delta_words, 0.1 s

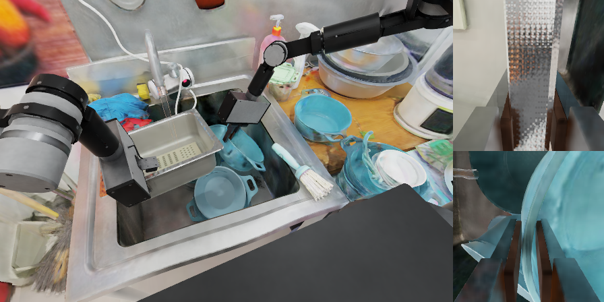R 8 546 476, -40 90 -18, 80 44 42, 9. L -187 451 243, 2 99 14, 43 12 -89, 13. Base. Head -22 53. Camera 772, 1 79 61, 100 -1 0

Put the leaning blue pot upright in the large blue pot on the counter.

R left 11 up 48 away 3 tipaway 1 cw 2 tipright 4 close 9 L right 0 tipaway 0 close 13 B500500500 E500500
